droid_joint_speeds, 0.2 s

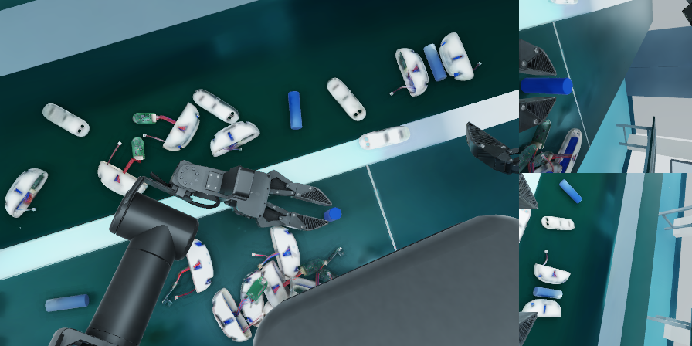R joints 63 -8 -46 -160 -30 43 28, 261 -337 203, 77 21 -60, 26 -97 0, 108. L joints -9 22 -43 -81 4 -18 -79, 187 -71 44, -49 -84 -25, -86 50 1, 29. Camera 164 52 837, 15 -5 -99, -31 -95 0

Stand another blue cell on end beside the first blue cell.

[0.00, 0.00, 0.00, 0.00, 0.00, 0.00, 0.00, 0.00, 0.01, 0.51, 0.18, -0.79, 0.05, 0.59, -0.12, 0.73]
